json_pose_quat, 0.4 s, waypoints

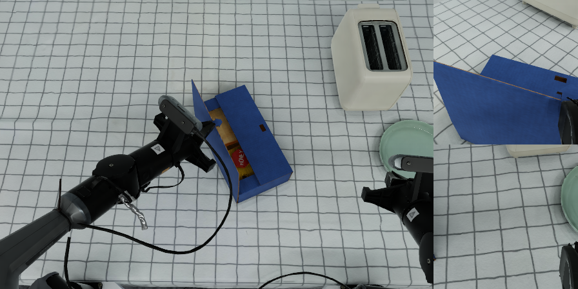R 216 -317 192, 71 -6 -71, -9 -100 0, 0. L 319 29 195, 64 -61 -47, -69 -72 0, 0. Camera -2 7 857, 39 1 -92, 1 -100 0
{"right": {"position": [0.216, -0.317, 0.192], "rotation": [0.018, 0.923, -0.041, 0.383], "gripper": 0.000}, "left": {"position": [0.319, 0.029, 0.195], "rotation": [0.191, 0.795, -0.320, 0.479], "gripper": 0.000}}

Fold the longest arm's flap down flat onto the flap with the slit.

{"left": {"position": [0.313, 0.040, 0.169], "rotation": [0.126, 0.862, -0.255, 0.419]}}
